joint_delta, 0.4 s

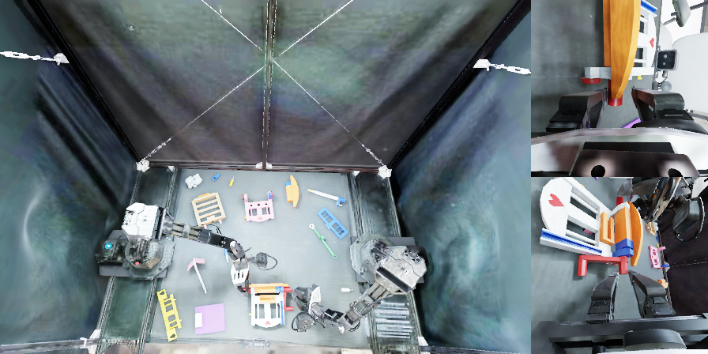R joints 52 19 39 -77 64 88, -134 -123 52, 49 72 -49, 68 3 73, 18. L joints 1 17 29 -65 44 40, -137 59 54, -64 -29 -71, -74 -3 68, 31. Camera -262 9 1215, 47 -1 -88, 2 -100 2

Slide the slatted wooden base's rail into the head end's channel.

R500500500500500500482 L574420531604578515501
